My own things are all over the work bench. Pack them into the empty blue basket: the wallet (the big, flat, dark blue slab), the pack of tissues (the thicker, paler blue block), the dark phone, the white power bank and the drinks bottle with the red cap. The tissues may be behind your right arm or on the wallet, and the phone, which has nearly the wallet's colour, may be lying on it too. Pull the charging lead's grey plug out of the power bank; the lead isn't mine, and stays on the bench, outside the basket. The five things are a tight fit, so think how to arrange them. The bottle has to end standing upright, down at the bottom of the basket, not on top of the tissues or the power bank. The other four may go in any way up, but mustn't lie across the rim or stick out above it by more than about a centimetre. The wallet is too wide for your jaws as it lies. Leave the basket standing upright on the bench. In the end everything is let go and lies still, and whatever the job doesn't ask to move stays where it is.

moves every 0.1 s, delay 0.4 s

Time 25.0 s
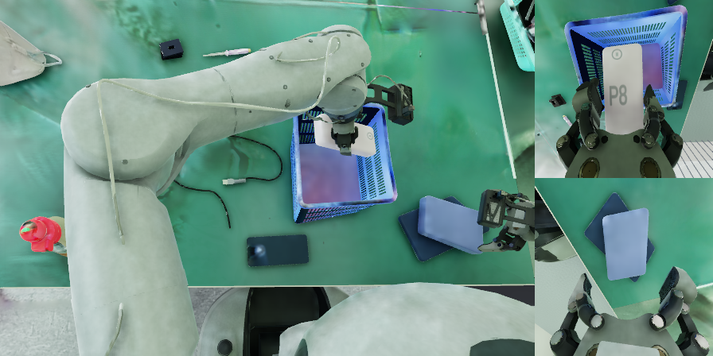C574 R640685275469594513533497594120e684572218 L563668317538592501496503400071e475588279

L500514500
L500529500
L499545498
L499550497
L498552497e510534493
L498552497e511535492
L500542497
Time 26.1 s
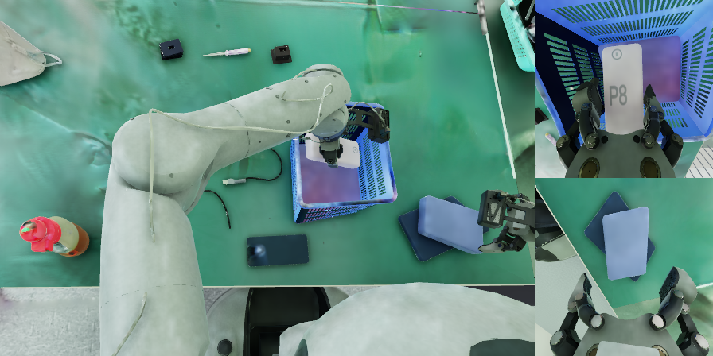C574 R640685274469594513533497594120e684572218 L563695318538592501496503400071e481604276

L493514498
L492515498
L491515498500500501486
L494511498500500501493
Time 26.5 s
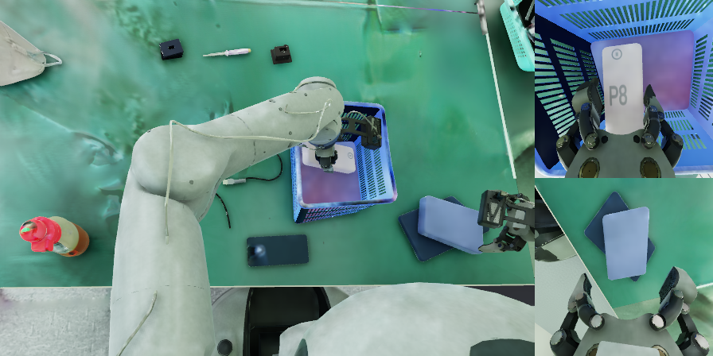C574 R640685274469594513533497594120e684572218 L563703318539592501496503400071e484608275

L496507497500500501493
L497505497500500501493
L497504498
L497503498
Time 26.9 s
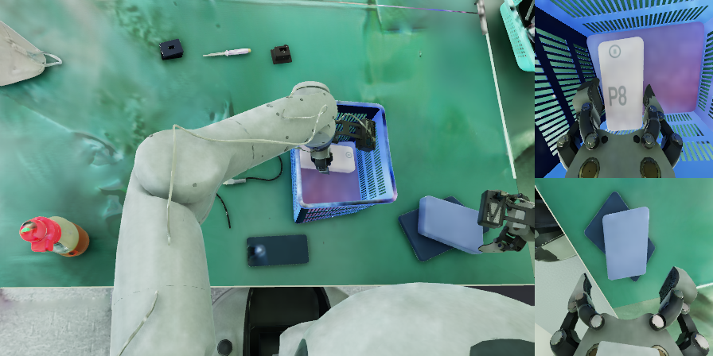C574 R640685274469594513533497594120e684572218 L561706318539592501496503400070e484610274

L497503498
L497503499
L498502499
hold
hold
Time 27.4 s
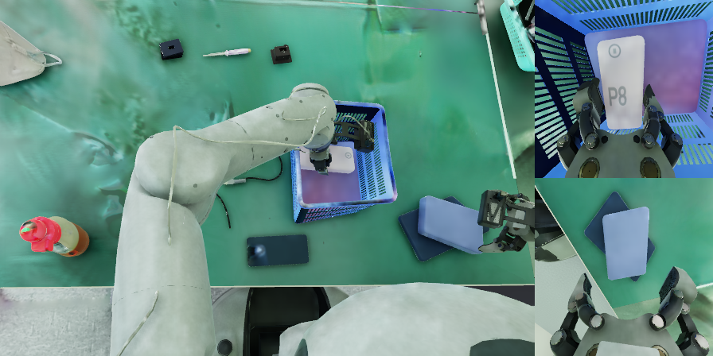C574 R640685274469594513533497594120e684572218 L561707317539592501497503400069e484610274

hold
hold
R496512501 L500500500500500500514
R493524503 L500499499500500500510
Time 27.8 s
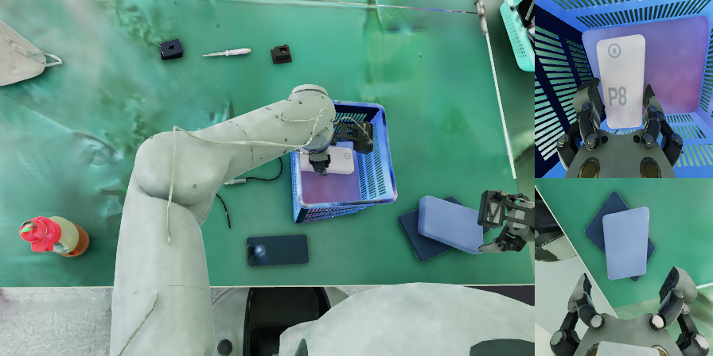C574 R640685274469594513533497594120e684573218 L560708317539592501496503400069e484611274

R488532502 L501485499500500500507
R487534502 L502471500
R490530501 L504450503
R493526501 L504438502
R497523500 L502437497e477479502
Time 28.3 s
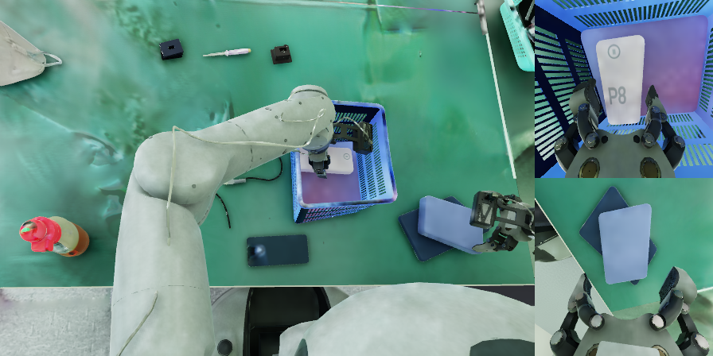C574 R640689275471595513532497595120e685578218 L560708317538592501496503400079e484610274

R497522499 L498444491501500501500e477484499
R497513499499500501494 L488462472500498504500
R496505499499500501494 L481476457500498506500
R498500501500500501487 L472491443499499508500
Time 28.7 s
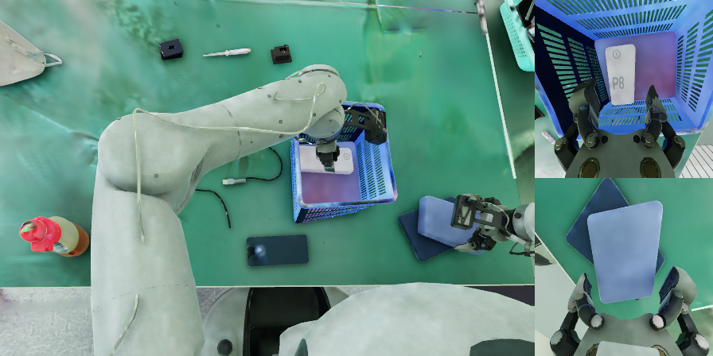C574 R637703276470594514532497595120e684593217 L560688316538593501497502400079e476602276

R497500500500500501487 L468497438500499510500
R498500500500500500487 L467499435499499510500e472504485
R498500500500500500487 L468499436499498510500e476505485
R498500500500500500487 L469501437499498509500
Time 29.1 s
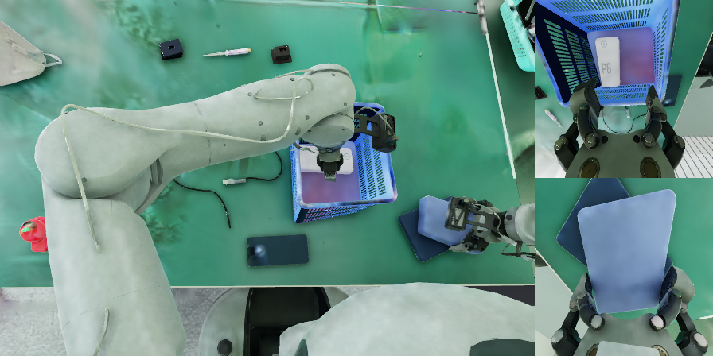C574 R637707275470594513533498594114e684598217 L554675303530595502500503400079e465597274

R498500500500500501487 L469502437500499509500
R498500500500500501494 L475512451500499508500
R498500500500500500494 L483521463499500506500
R498500500500500500494 L491532480499499504500e510504506
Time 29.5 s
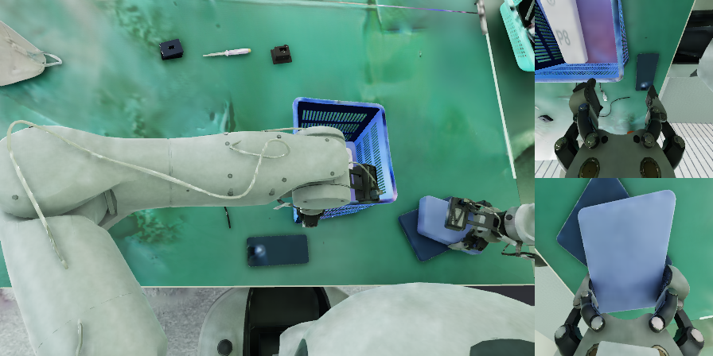C574 R637707275470595513533498594105e684598217 L540675279515599503504503400079e455597268

R498499500500500500504 L499539489498500503500e516506509
L500535502
L503529504
L503516502
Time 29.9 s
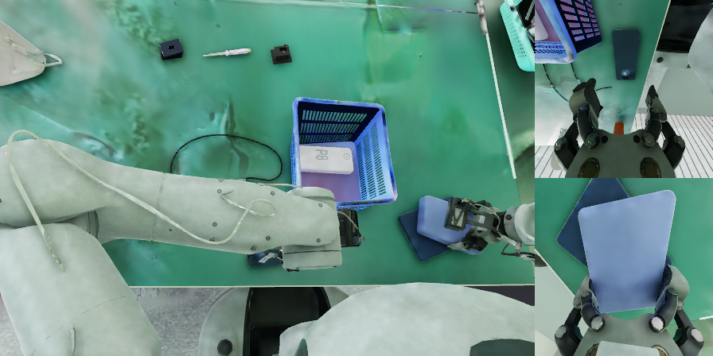C574 R637707275470595513533498594105e684598217 L532681261505600504507503400079e452599266

L502505499
hold
hold
hold
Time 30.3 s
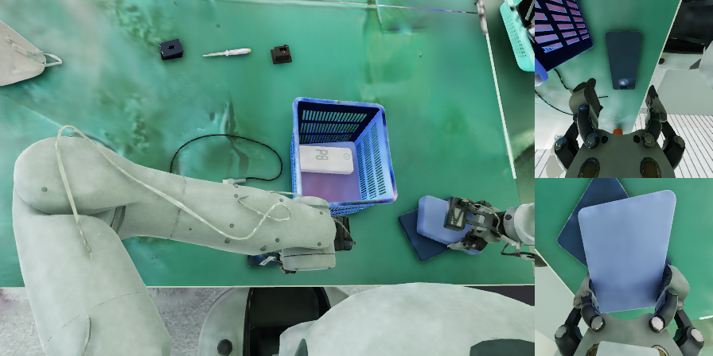C574 R637707275470595513533498594105e684598217 L532694261503600503507503400079e457602268

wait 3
R500489500
R499478501
R493467508
R484461514501498499500
R475454520502497500500
R473452521
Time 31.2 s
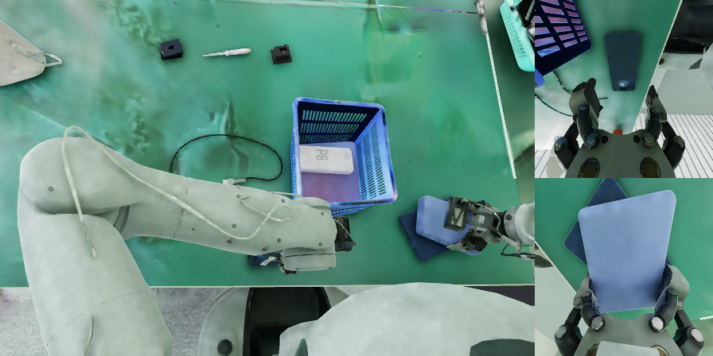C574 R635704275469594512533499594105e684596217 L532695261503600503506502400079e457603268

R469455523502498500500
R464459524502497500500
R457470528502496501500
R451479531502496502500
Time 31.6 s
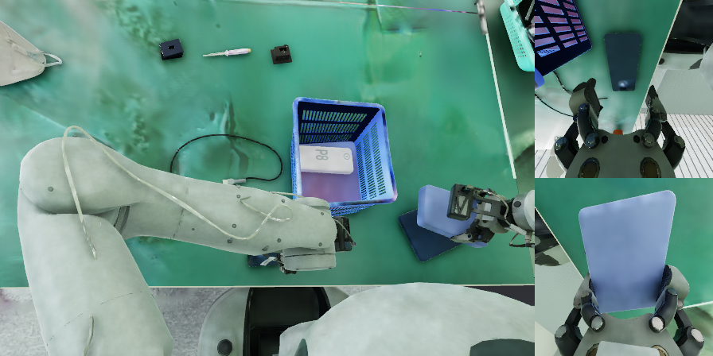C574 R627689279469595511532499595105e684593218 L532695261503600503506502400079e457603268

R445489533502496503500
R443495533502495502500
R443498533501495501500
R443498533501495502500e461520550
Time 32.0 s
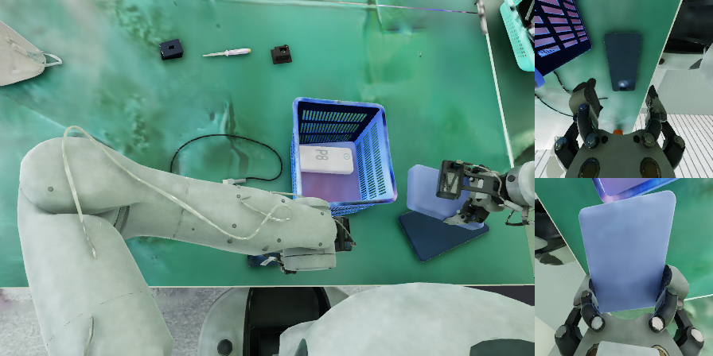C574 R614675287471595509527499596105e680606223 L532695261503600503506502400079e457603268

R444498532501495502500e463508549
R448499533501495500500
R448499532501495499500
R448499530501495500500
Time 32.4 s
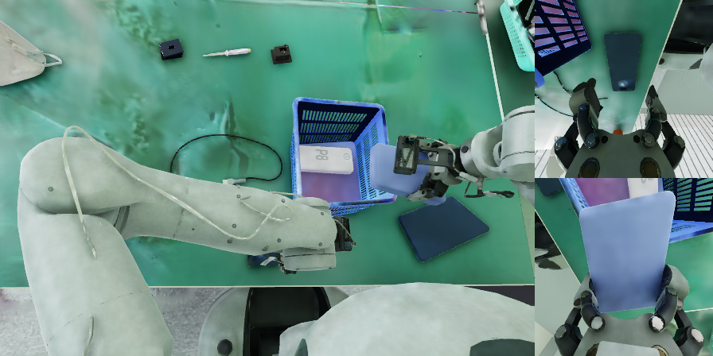C574 R592674299469595508521499598104e665625239 L532695261503600503506502400079e457603268

R459499523501496500500e470488533
R471500517e482482527
R490499511
R498499505
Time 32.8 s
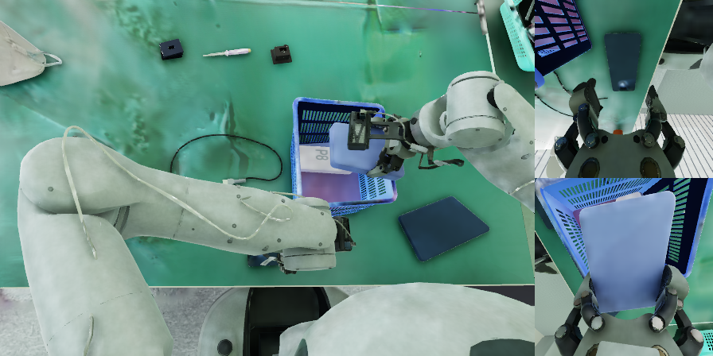C574 R571674311468595506514498599104e649628256 L532695261503600503506502400079e457603268

R502501502
R502501502
R502501502
R502501502
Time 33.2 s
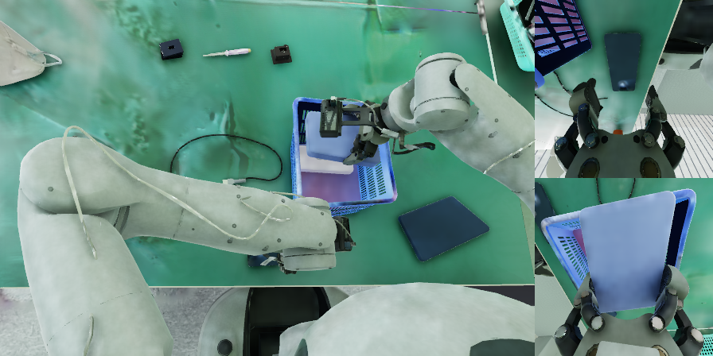C574 R561674316468595506511497599104e641625265 L532695261503600503506502400079e457603268

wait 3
R500511501
R500523501
R500534497
R499538496e500502499
R499539496e498501500
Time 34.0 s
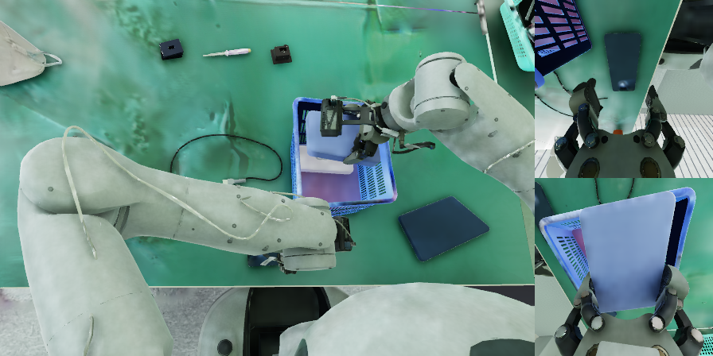C574 R561674317468595506511497599104e641625265 L532695261503600503506502400079e457603268

R503537499
R500529499
R496523496
R495518497
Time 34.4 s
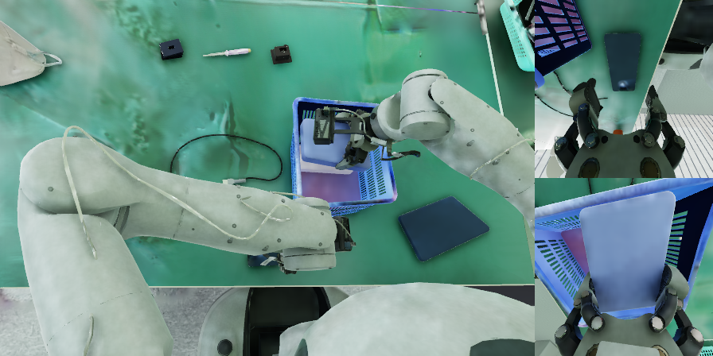C574 R560687317468594507511497599104e640627264 L532695261503600503506502400079e457603268

R496516497
R497510497
R498504497
R498501498
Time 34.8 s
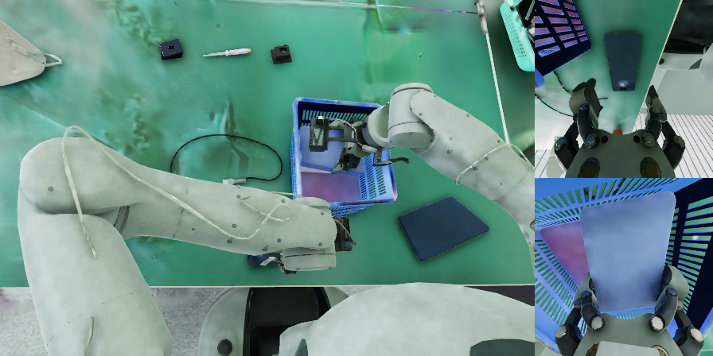C574 R561697318468595507512496599104e639629263 L532695261503600503506502400079e457603268

R499501498
R499501498
R499501498
hold
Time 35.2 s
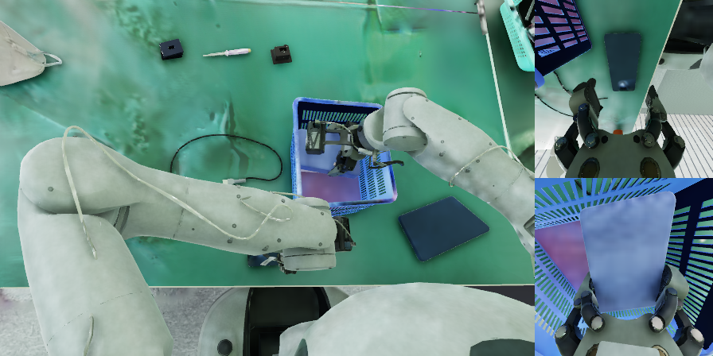C574 R560701317469595507512497599104e637630263 L532695261503600503506502400079e457603268

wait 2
R499499499500500500490 L499513500
R499499498 L498525499
R499499498500500500514 L496534497
R500499498500500500512 L496537497
R501484499500500500508 L496529497
R502471500 L497519497
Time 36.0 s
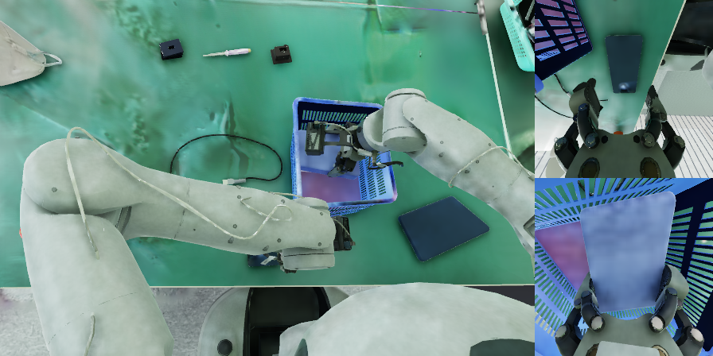C574 R560701317468595506511497599104e637630263 L533696262504600503506503400079e458604268

R502450504 L499512499
R503438504 L499511499
R514444499501497500500 L499506499501499500460
R526456492501494500500 L499502499500499500460
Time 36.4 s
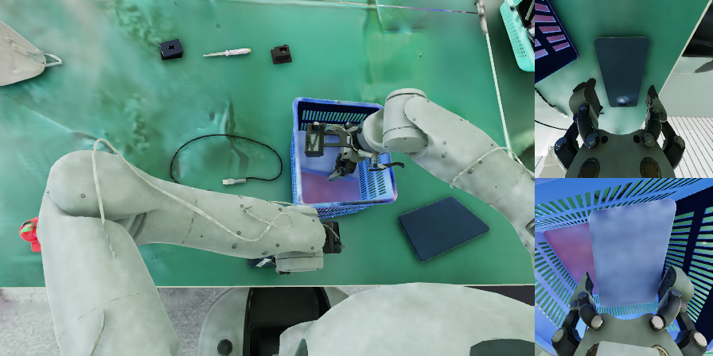C574 R559699315468595505511498599114e638630263 L531709261503600503507502400079e460609267

R547478481501491498500e547472488 L499501497499500500460
R561492473502487498500e556469477 L498502497499500501460
R572500469501486496505 L498502497499500501460
R571500467500487496505 L498502497499500500460
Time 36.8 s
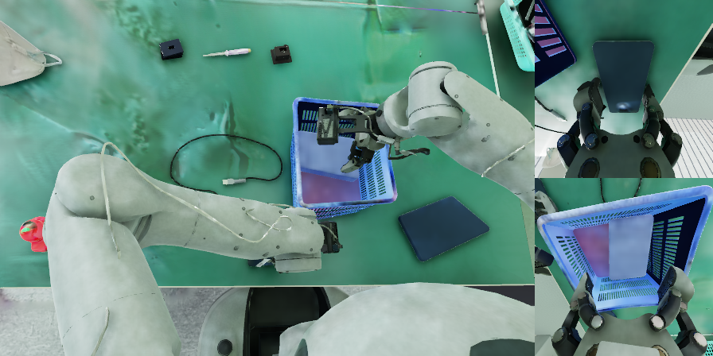C574 R562676313468595504507498600114e645622264 L532713261503600504507504400067e461611266

R569501466500487497500 L498502497
R569502466500487497500 L498502497
R565510468500490497500 L498502497
R562516470500493497500 L498502497
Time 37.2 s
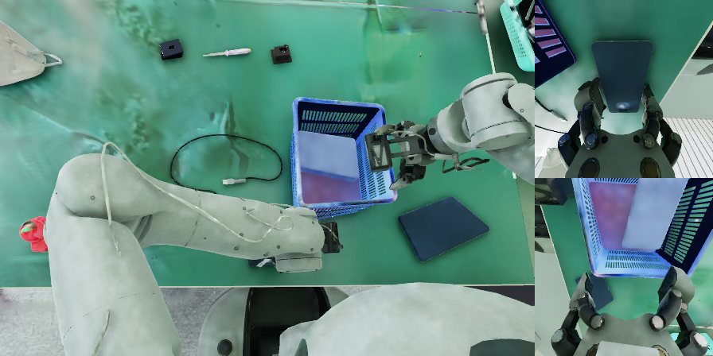C574 R584672302469595499486497599117e663612255 L532713261503600504507504400066e461611266

R560523472500494497500e518448475 L498502497
R562530472500495498500e515469469 L498502497
R557540472e511489469 L498502497
R547544476 L498502497
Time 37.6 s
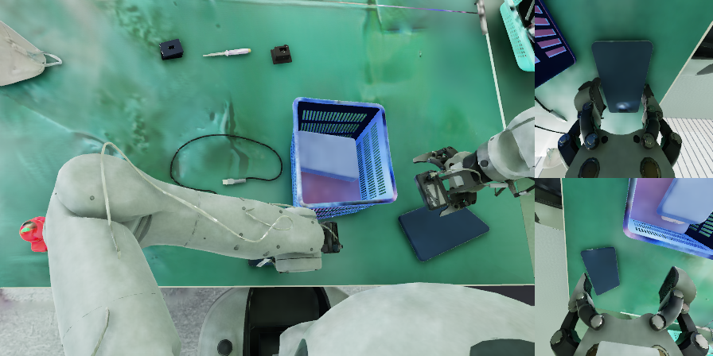C574 R605674290472596494470497595119e677601242 L532713261503600504507503400066e461611266

R530535483 L498502497
R522526485 L498502497
R512513493 L498502497
R506505497 L498502497
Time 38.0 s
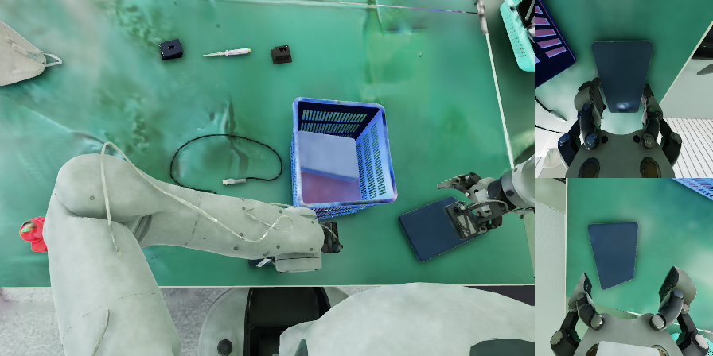C574 R627688280474596493462497592119e682589233 L532713261503600504507503400066e461611266

R502501500 L498502497
R502501500 L498502497
R502501500 L498502497
R502500501 L498502497
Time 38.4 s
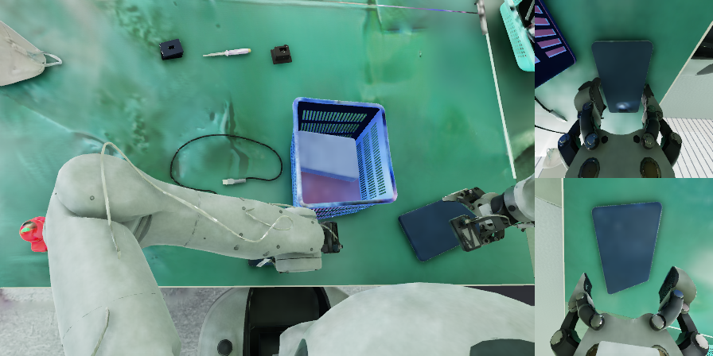C574 R634697275475596492463498593119e683590230 L532713261503600504507503400066e461611266

L498502497
L498502497
L498502497
L498502497
L498502497
L498502497
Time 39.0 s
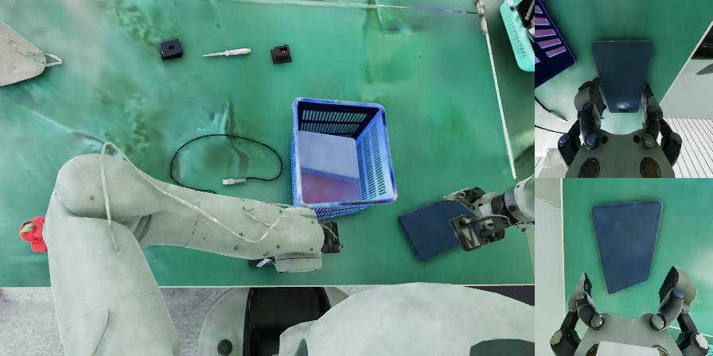C574 R634697275475596492463498593119e683590230 L532713261503600504507503400066e461611266

L498502497
L497492496
L496482494
L493467492
L491457489
L494447493501502500490
L498441499501503500490
L505446511501503499490
L509455518501503499490
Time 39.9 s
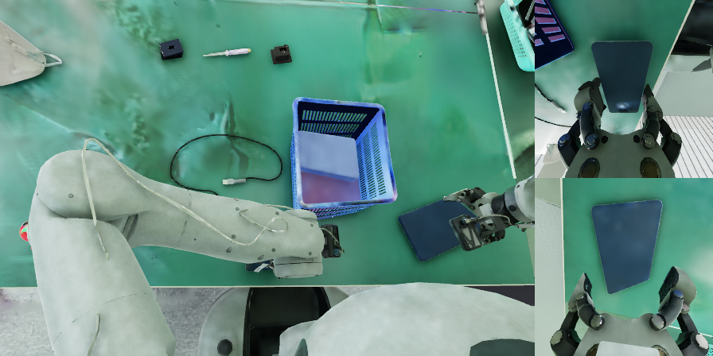C574 R634697275475596492463498593119e683590230 L530704258503600502507502400066e457607266

L516471532
L522483542501502500490
L526493551e527483518
L528497555e531484519
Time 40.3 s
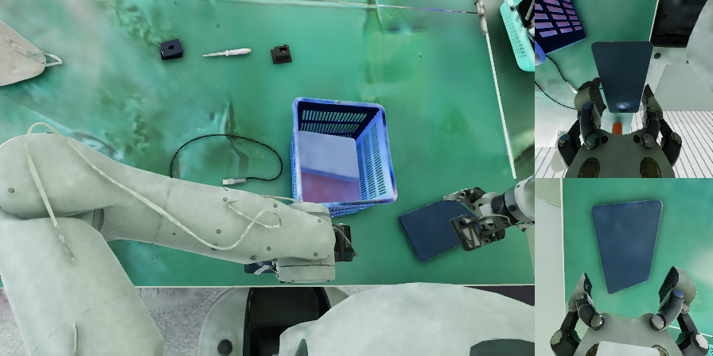C574 R634697276475596492463498593119e683590230 L529683258503600502503502400066e454597268

L527499558502500500490
L528500556
L529500556501500500490
L530500555
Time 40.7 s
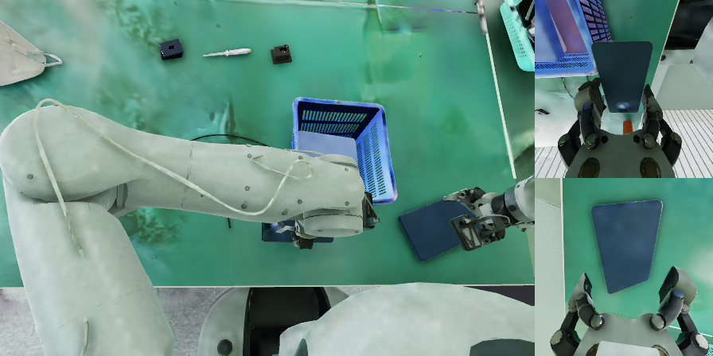C574 R634697276475596492463498593119e683590230 L539677274503600501500501400066e461592273

L529500554
L528500553501500500490e546497506
L522500541e539496503
L515499532
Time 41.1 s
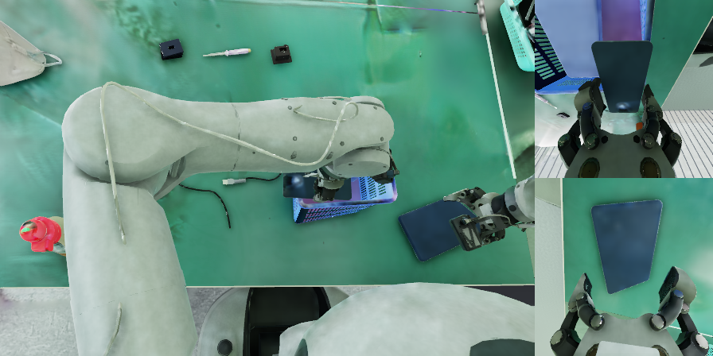C574 R634697276475596492463498593119e683590230 L548677294503600502498502400066e473591278

L507500516
L502500504
hold
hold
